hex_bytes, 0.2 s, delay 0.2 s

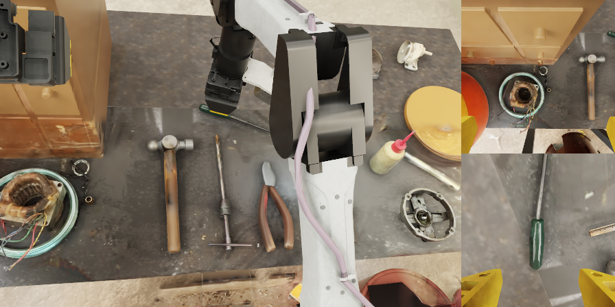R 77 624 476, -1 100 1, -20 1 -98, 57. L -185 322 263, -5 88 47, 100 0 10, 94. Camera 702, 13 87 48, 99 -14 0

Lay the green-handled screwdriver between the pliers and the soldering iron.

7E57E48FE815766825648800800800800800800000
